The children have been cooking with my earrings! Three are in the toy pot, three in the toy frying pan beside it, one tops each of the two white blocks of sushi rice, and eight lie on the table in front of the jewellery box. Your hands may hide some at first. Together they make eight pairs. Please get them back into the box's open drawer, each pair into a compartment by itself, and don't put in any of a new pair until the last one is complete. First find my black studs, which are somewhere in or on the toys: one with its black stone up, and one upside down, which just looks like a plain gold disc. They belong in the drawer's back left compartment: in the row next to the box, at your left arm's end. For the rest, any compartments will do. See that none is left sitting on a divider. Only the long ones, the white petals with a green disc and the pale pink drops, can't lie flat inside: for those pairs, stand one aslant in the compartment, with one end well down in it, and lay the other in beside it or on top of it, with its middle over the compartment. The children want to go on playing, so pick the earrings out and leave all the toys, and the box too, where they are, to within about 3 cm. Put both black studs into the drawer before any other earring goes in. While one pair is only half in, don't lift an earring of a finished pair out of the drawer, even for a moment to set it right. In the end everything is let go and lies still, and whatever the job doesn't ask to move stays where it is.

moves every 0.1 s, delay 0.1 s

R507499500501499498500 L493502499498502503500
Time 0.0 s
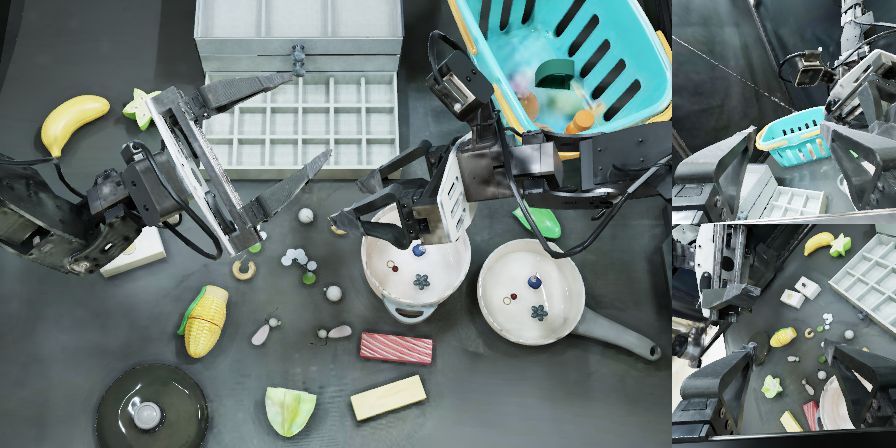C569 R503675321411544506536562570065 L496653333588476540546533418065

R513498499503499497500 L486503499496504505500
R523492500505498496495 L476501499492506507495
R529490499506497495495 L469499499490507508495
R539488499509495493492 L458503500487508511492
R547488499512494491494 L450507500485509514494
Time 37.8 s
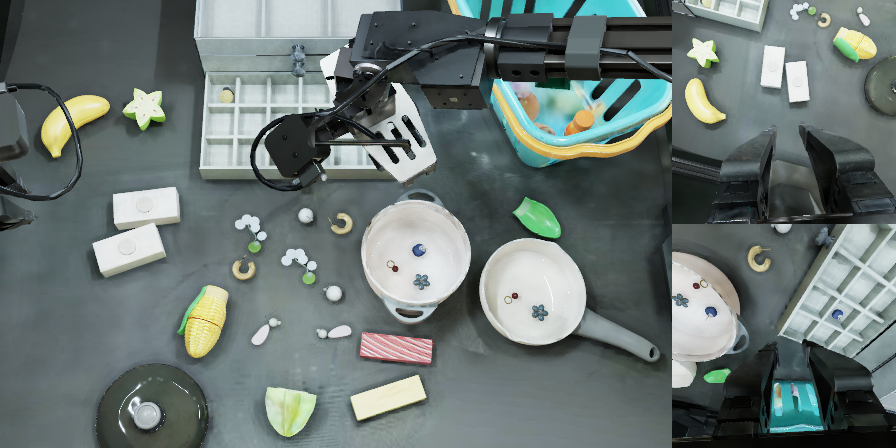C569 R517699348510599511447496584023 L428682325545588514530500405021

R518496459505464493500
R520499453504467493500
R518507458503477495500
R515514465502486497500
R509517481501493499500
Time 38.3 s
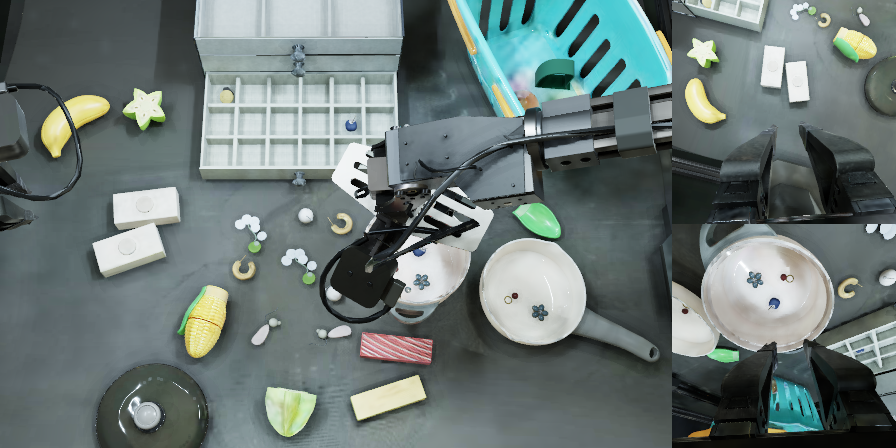C569 R524701330513597521414501550024 L428682325545588514530500405021

R504517492
R501510498
R501506499
R501503499
R501503499
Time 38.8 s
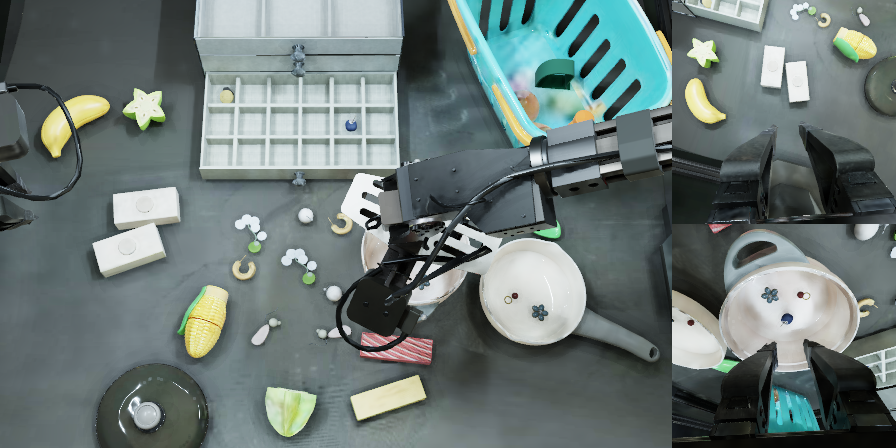C569 R526705327512597522412500547024 L428682325545588514530500405021

R501503499
R501502499
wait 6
R500512498
R500524497
R500525497
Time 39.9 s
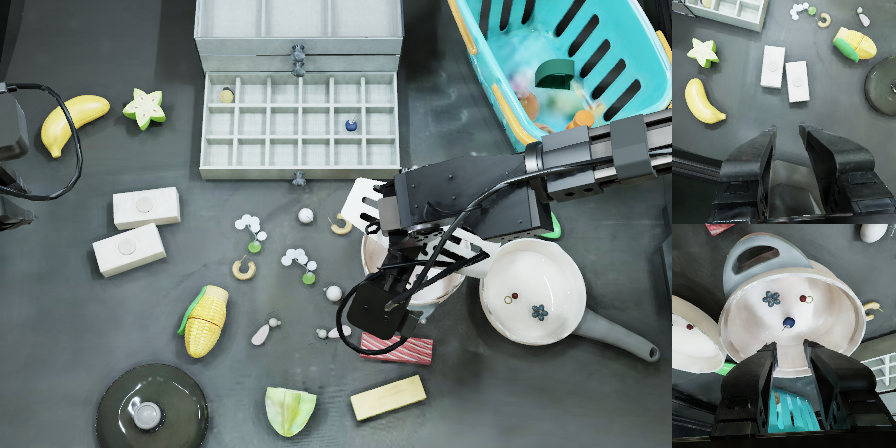C569 R526708327512597522412501547024 L428682325545588514530500405021

R499520499
R500514500
R499510500
R500506500
R500504500
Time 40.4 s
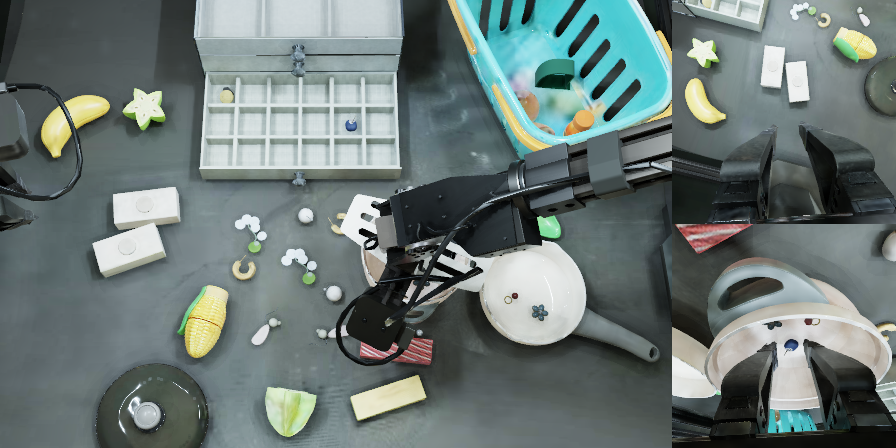C569 R526715326512597522412500547024 L428682325545588514530500405021

R500504500
R500504500
R501504500
R501504500
R501504500
R500503500
R500503500
R501504500
R501504500
R501504501
R500503501
R500503500
R501504500
R501504501
R501504500
R500503500
R500503500
R501504500500500500475
R501504501500500500475
R501503500499501499488
R502501500499501499490
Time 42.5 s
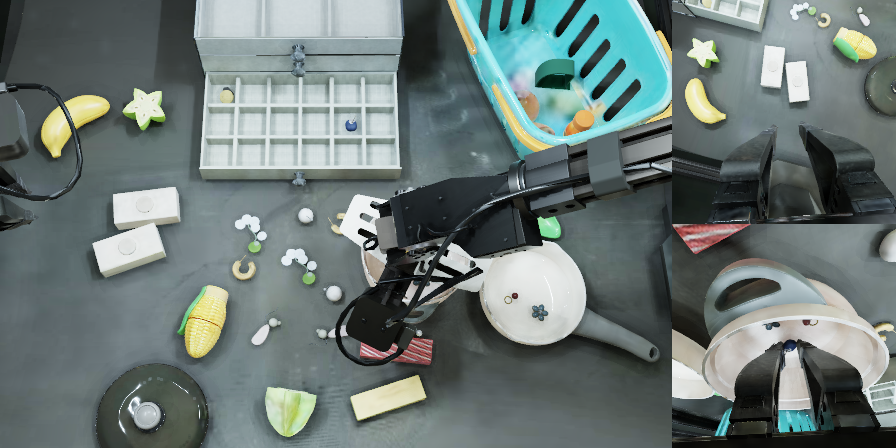C569 R526715327511597523411499546011 L428682325545588514530500405021

R502502499499501499490
R502502499499501499490
R499495498499501501490
R496488498
R495479496
R493470495
R492463493
R491459492
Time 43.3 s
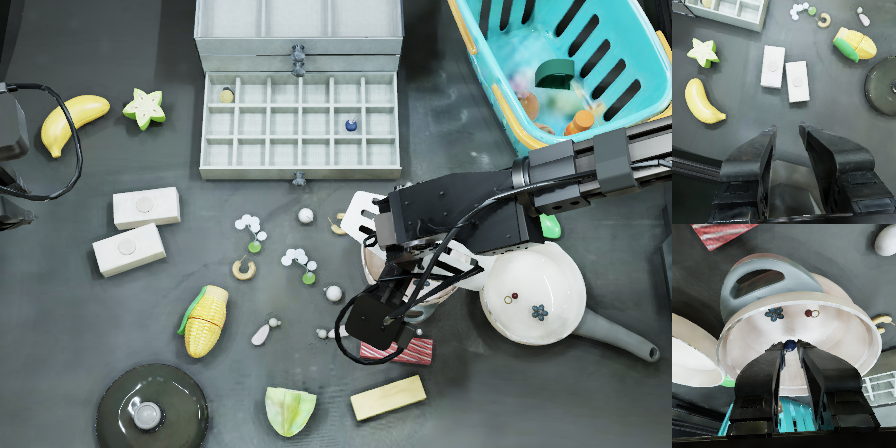C569 R526711325514596522412501548011 L428682325545588514530500405021

R491463493500499502490
R492467494
R493478496
R494485497
R494490498499499503490
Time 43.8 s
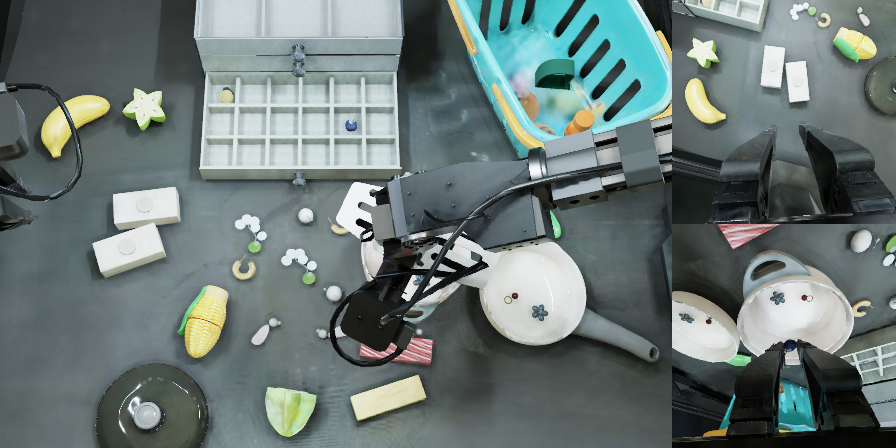C569 R525701323515596523412502548011 L428682325545588514530500405021

R494491499499499503490
R494491499499499503490
R493490500499499503490
R494492500
R498496501
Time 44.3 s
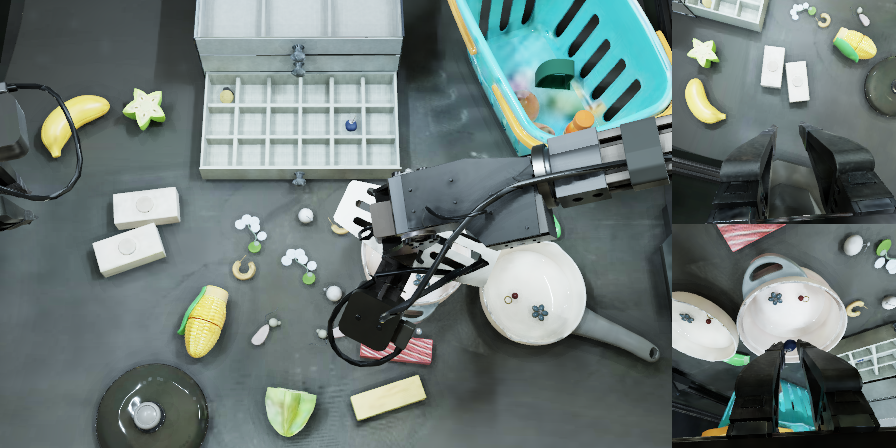C569 R524699323513597522412501547011 L428682325545588514530500405021

R499498500
hold
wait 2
R496498508500501500490
R493497516500502501490
R488499533499511502490
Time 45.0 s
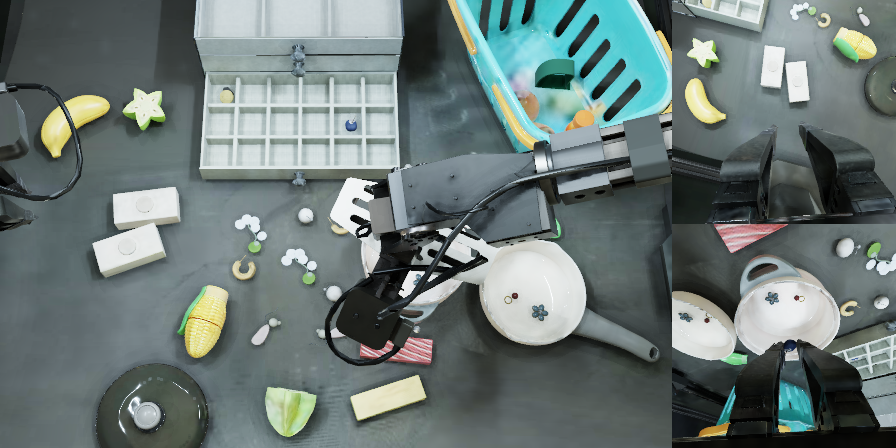C569 R523697323511597522412500547010 L428682325545588514530500405021

R483501546499519504490
R482504551497530506490
R482506549496537507490
R483506545495541507490
R485506540494541507490
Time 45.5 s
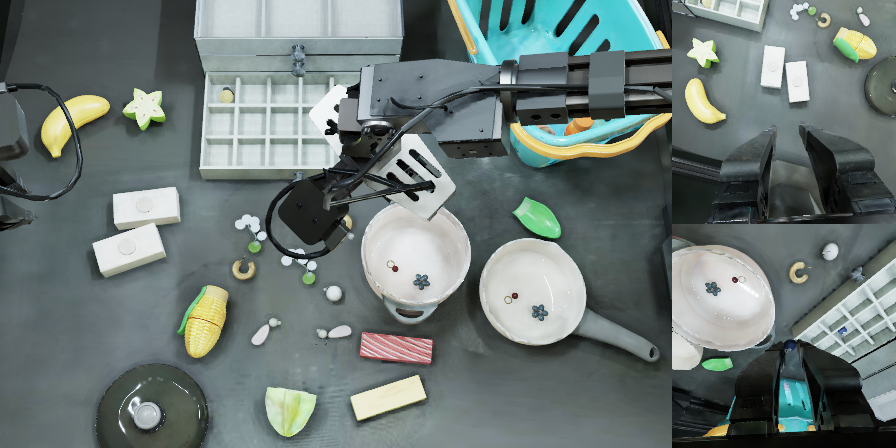C569 R515696341509599515435494576010 L428682325545588514530500405021

R484507541493541506490
R482507545493541506490
R483514546494534504490
R484521545495526502490
R489529530497516501490
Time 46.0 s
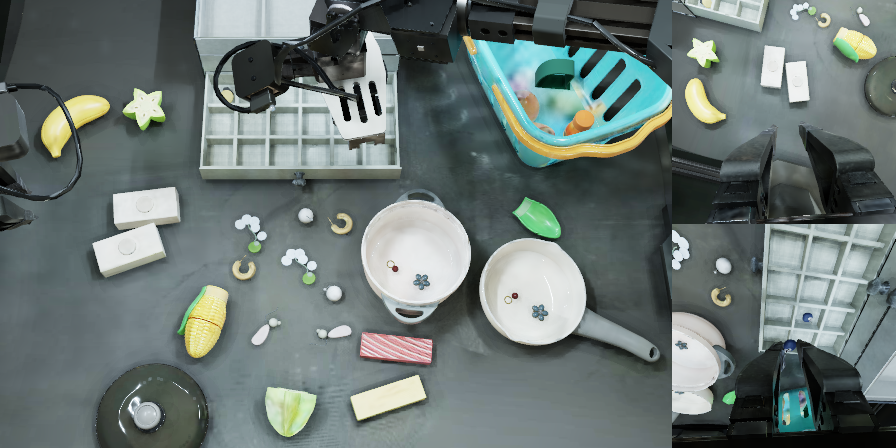C569 R508699359504600502488498599010 L428682325545588514530500405021

R495533516498509500490
R497529506499504500490
R499525503
R502518502
R504514501
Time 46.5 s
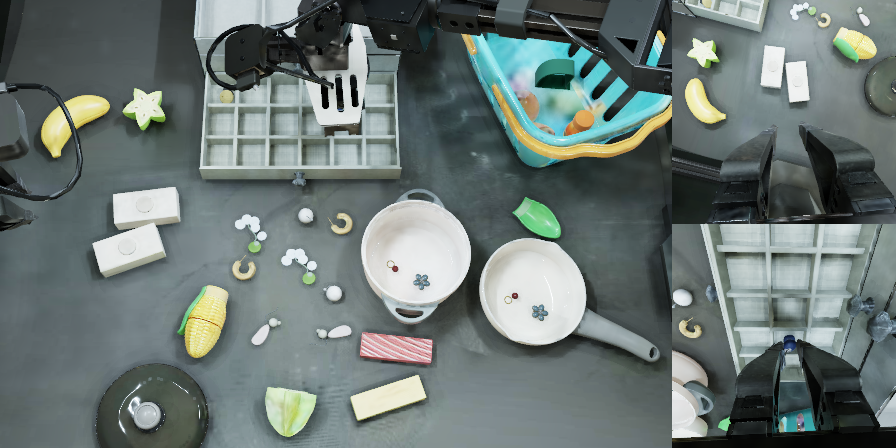C569 R505708364502600501497500600010 L428682325545588514530500405021

R505511501499503498490
R505511500499503498490
R505509501499502498514
R505508501499502499505
R505508501
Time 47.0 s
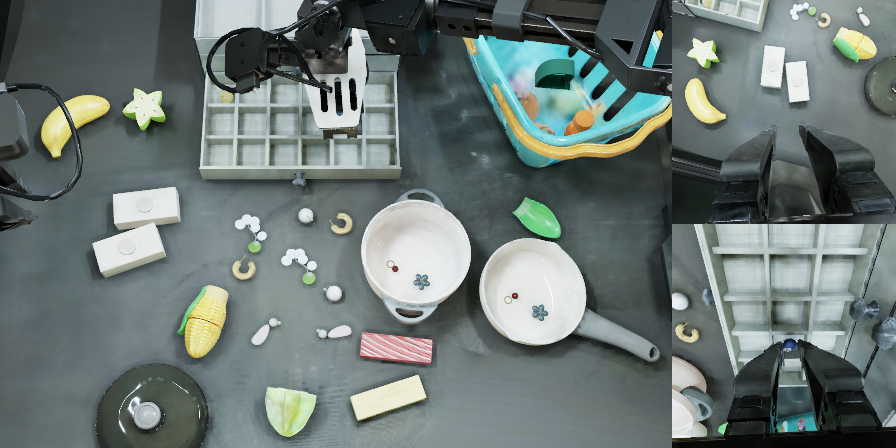C569 R505709364502600500498500600015 L428682325545588514530500405021

R505507501
R504505501
R503504501
R502502500
R501501500
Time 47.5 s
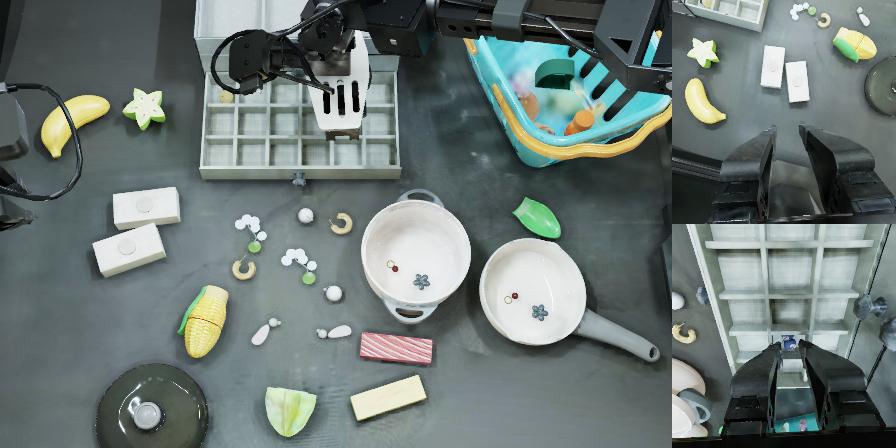C569 R506711364503600500499500600015 L428682325545588514530500405021

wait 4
R499487502
R497475502501500501500
R503464492500491501500
R507455481499482501500
R510463468497470501500
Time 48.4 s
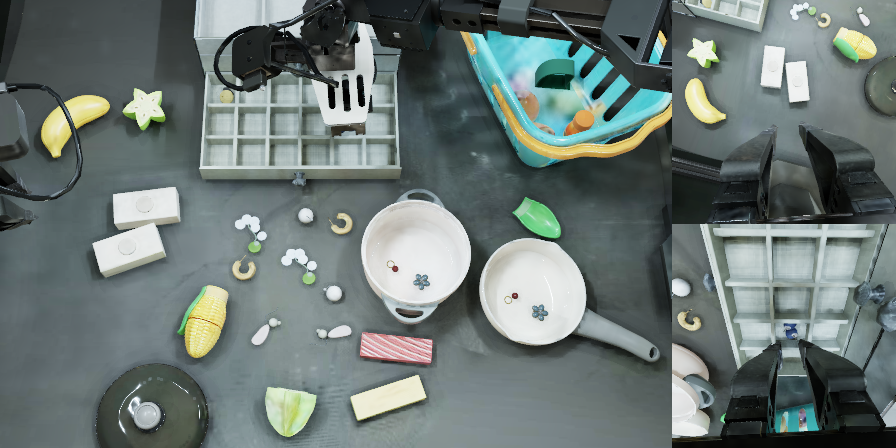C569 R508706363506600498495502600015 L428682325545588514530500405021

R511477459495462500500
R509487459493458501505
R509491463493457501505
R508492468493458502505
R507492470492458502500
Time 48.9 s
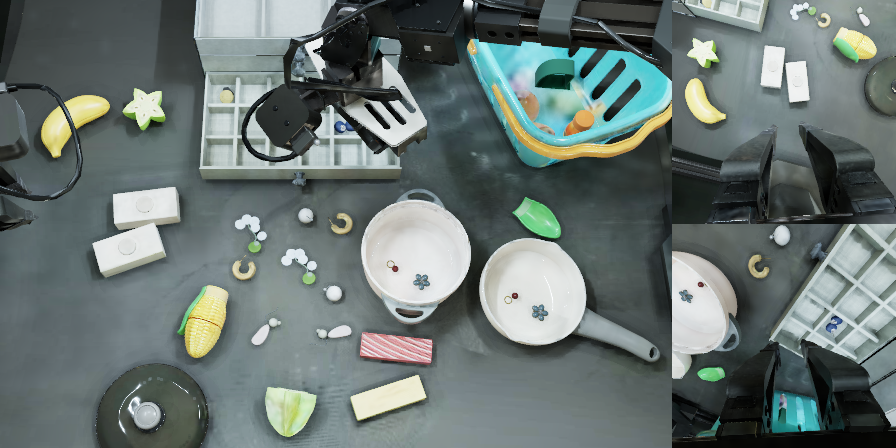C569 R514700351509599492441511580020 L428682325545588514530500405021

R507493470491458503500
R507493471491458504500
R508493471491458505505
R508493470490459505505
R510493467490459506500
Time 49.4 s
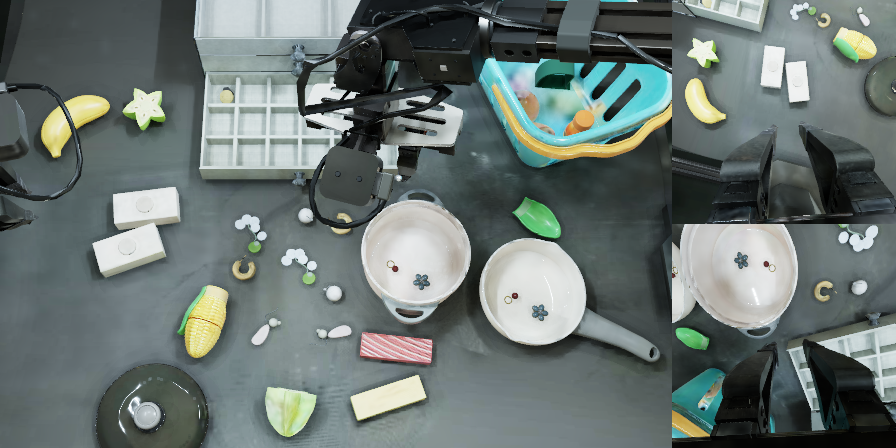C569 R517700341511598485405515526025 L428682325545588514530500405021

R511494465489459506500
R514496458489460507500
R518499451489461507500
R517507453492471505500
R515514458495481503500
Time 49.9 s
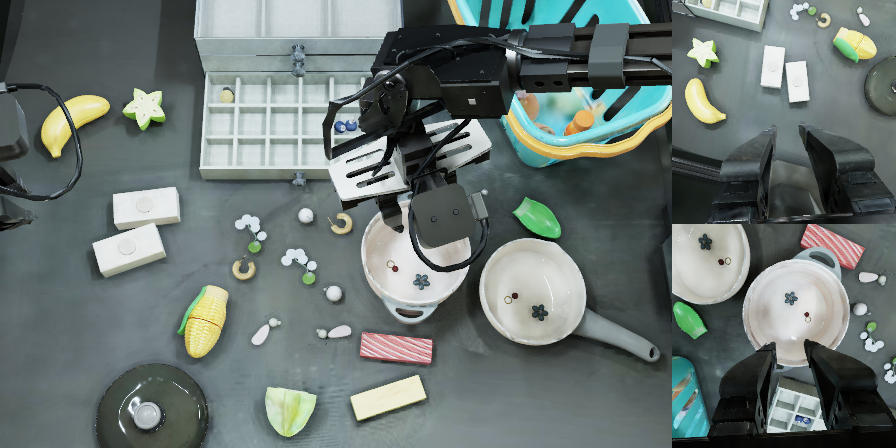C569 R522700325514596476406505466026 L428682325545588514530500405021

R508517473497490502500
R504517485498495502500
R502510492499497501500
R501505494
R501503495
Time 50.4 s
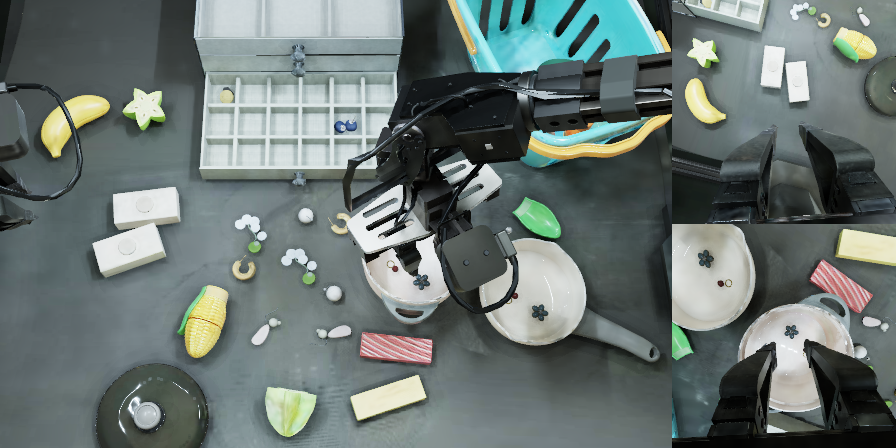C569 R525706317513596474410501456026 L428682325545588514530500405021

R501502495
R501501495
R501501495
R501501495
R500502496
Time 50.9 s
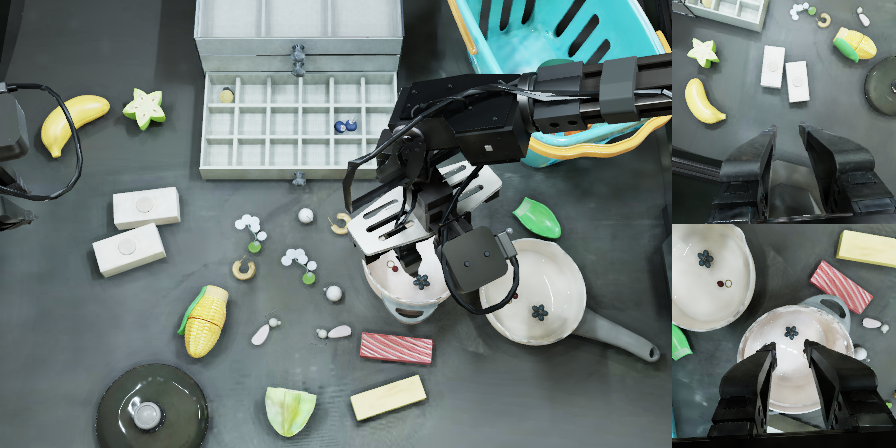C569 R525706317514596474411501455026 L428682325545588514530500405021

hold
hold
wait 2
R499511499
R499522497
R500524497
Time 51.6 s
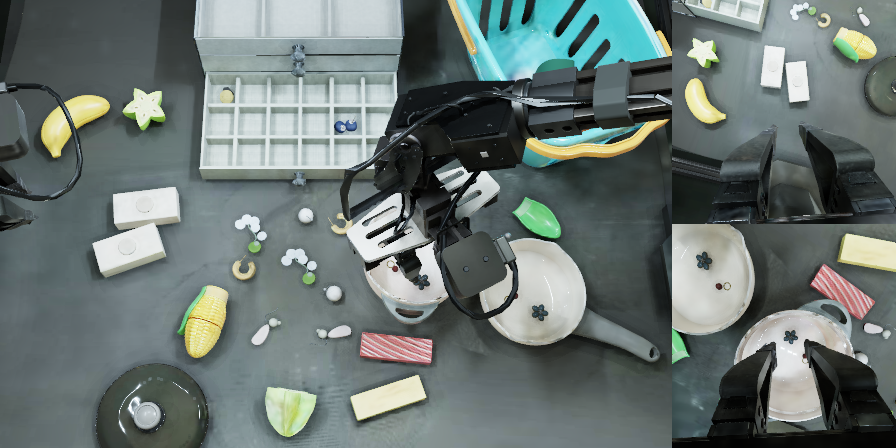C569 R525709316514596474411501454026 L428682325545588514530500405021

R501520498
R501515499
R502512500
R502507500
R502504500
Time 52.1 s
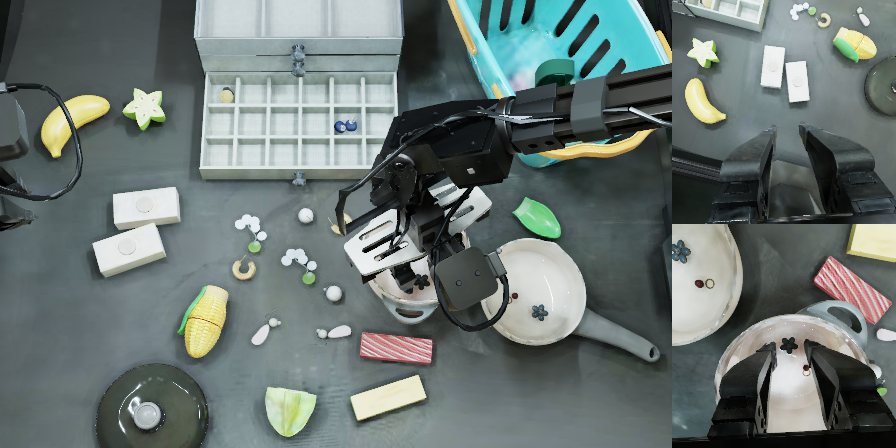C569 R525716315514596474411501454026 L428682325545588514530500405021

R502502500
R502502500
R502502500
R502502500
R502502500
R502501500
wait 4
R501502500
R501504500
R501504500
R501503500
R502504500
R502504500
R501503500
R501503500
R501504500
R501504500
R501504500
R501504500
R501504500
R501503500
R501503500
R501504500
R501504500
R501504500500500499474
R501503500500500499474
R502503501500500499485
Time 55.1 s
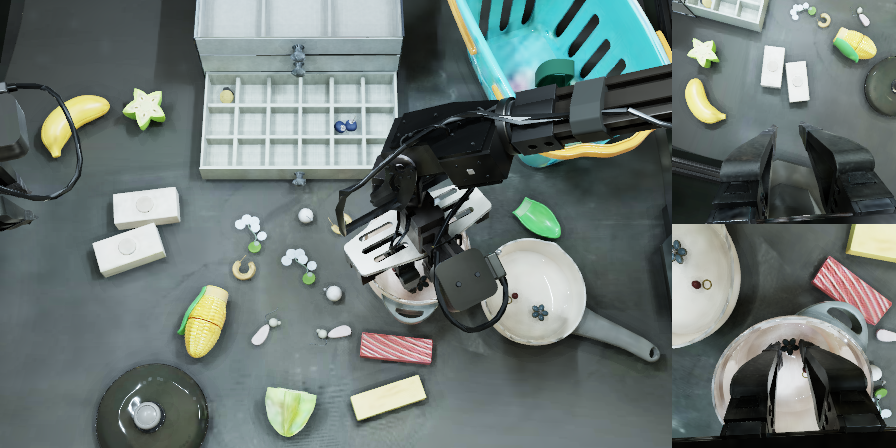C569 R525716315513596474411500454015 L428682325545588514530500405021

R502503501501500499485
R502503501501500499485
R499496502501500500490
R496489504501499501490
R495480506
R493472509
R489462511501501502490
R489457514
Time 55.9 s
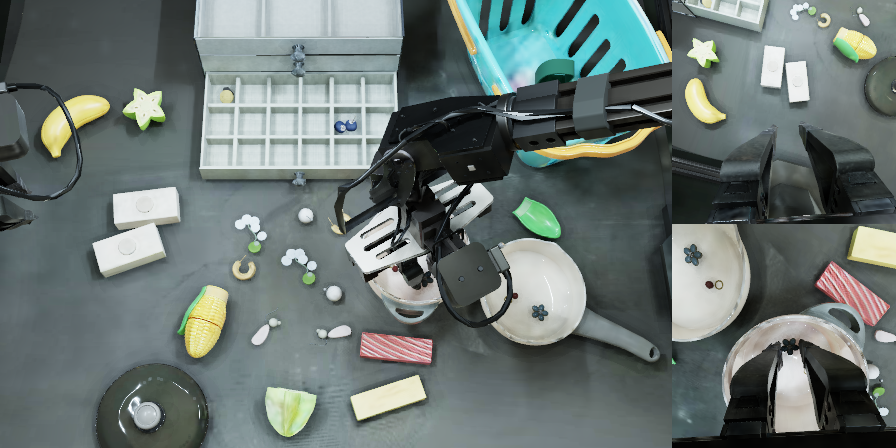C569 R525712315516595474412502452015 L428682325545588514530500405021

R489460514
R490464514501502502490
R492475510
R493483508501502503490
R493488506501502504490
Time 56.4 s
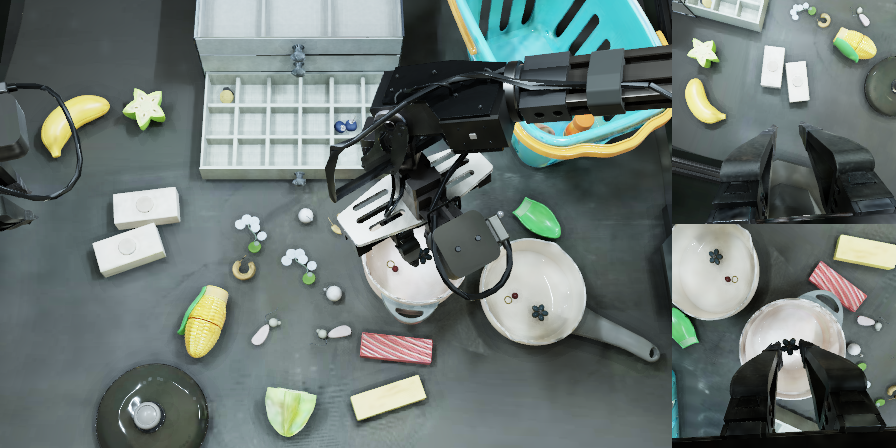C569 R524702318518595474412503452015 L428682325545588514530500405021

R493488507501502504490
R493489506501502503490
R493489506501502503490
R495492504
R497495503
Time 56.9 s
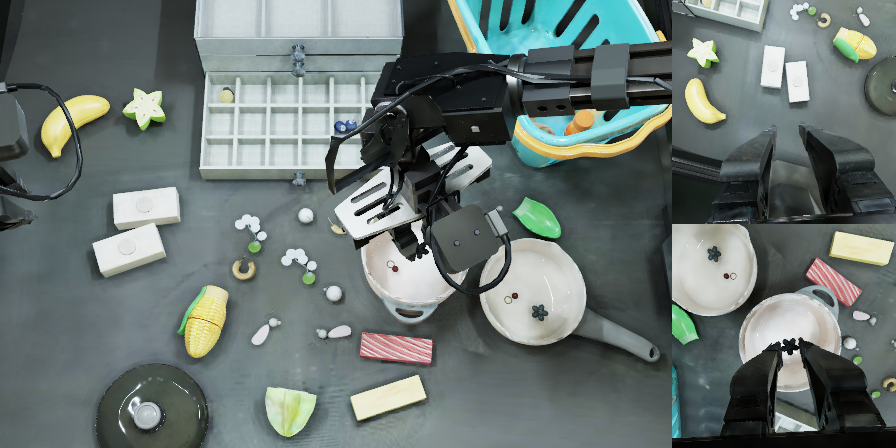C569 R523700319516595474412502453015 L428682325545588514530500405021

R498497502
hold
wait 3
R496498508
R491496515501502500490
R484498531506508500490
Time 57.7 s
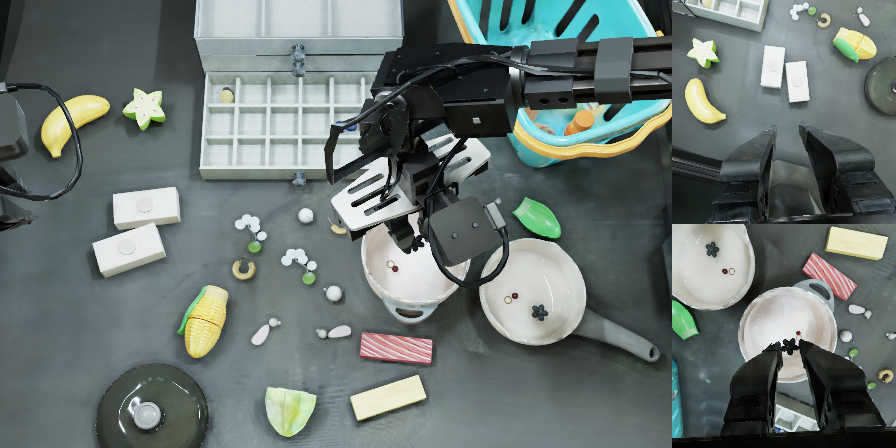C569 R521698321514596475411501454015 L428682325545588514530500405021

R478503543510514500490
R474505552516523502490
R472506555520529504490
R473512552517525505490
R474517547513519505490
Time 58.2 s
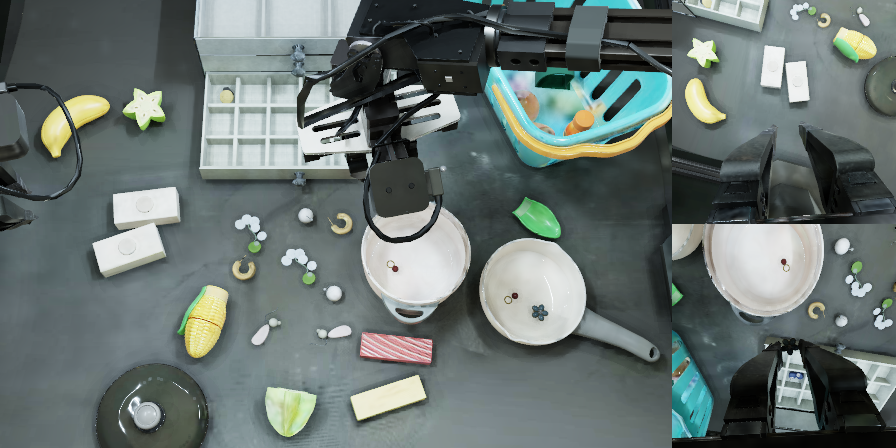C569 R511697342505600492401504485015 L428682325545588514530500405021

R483526533508511503490
R490532520504506501490
R495530509
R498525503
R501519500
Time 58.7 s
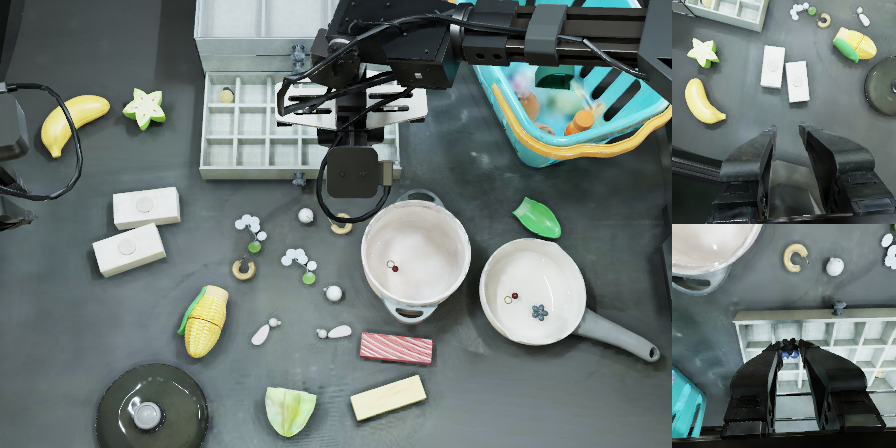C569 R505706353500600502400500500015 L428682325545588514530500405021

R503516499
R504512499
R505511498
R505510498499499498514
R505509498499499498505
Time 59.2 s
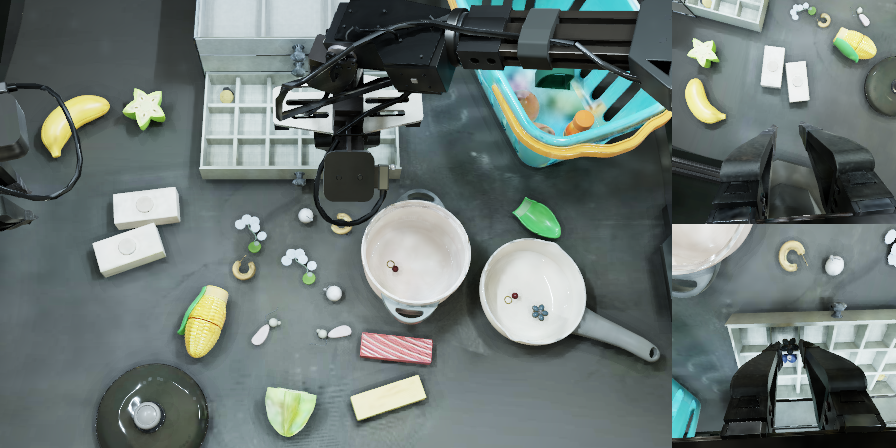C569 R504708354499600502400499500016 L428682325545588514530500405021

R505509499
R505509499
R503507499
R501504499
R501502499
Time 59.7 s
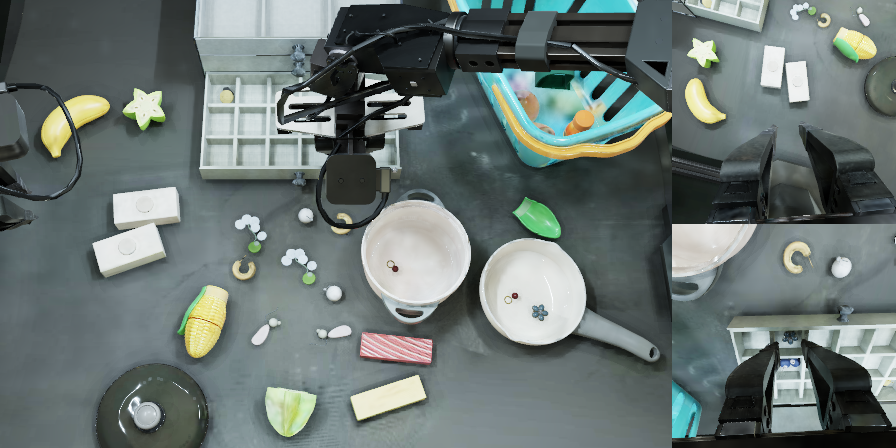C569 R505710354500600502400500500020 L428682325545588514530500405021

hold
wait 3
R498488501
R496475501501500502500
R506466493501499502500
R516461485501497502500
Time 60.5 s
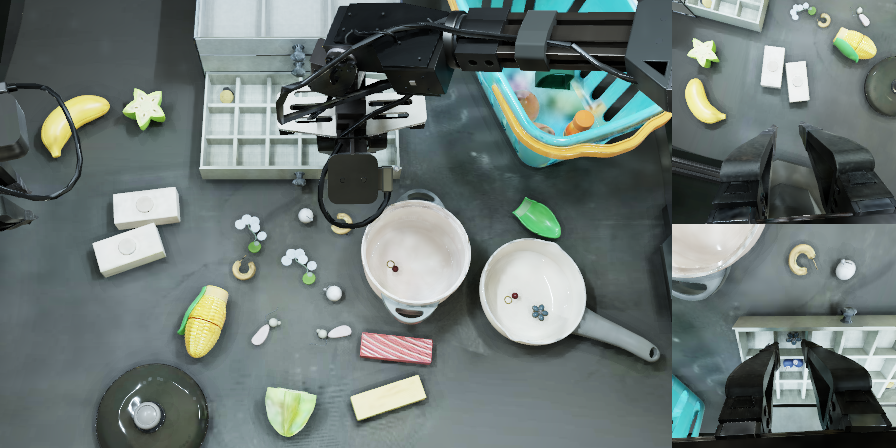C569 R506708353502600501400502499020 L428682325545588514530500405021

R532470471501493501500
R542481459500489501500
R545489452500482501506
R547494451500478501506
R549496451500475501508
